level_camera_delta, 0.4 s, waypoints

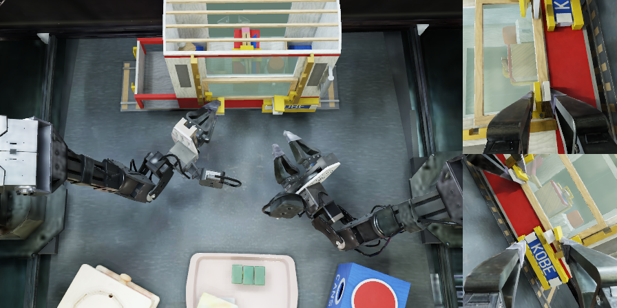R 103 856 257, -53 7 84, 45 -82 35, 37. L -30 864 335, 65 6 76, -4 100 -5, 16. Camera 976, 0 96 26, 100 0 0

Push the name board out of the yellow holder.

R482505496477511528501 L500500500500500500484
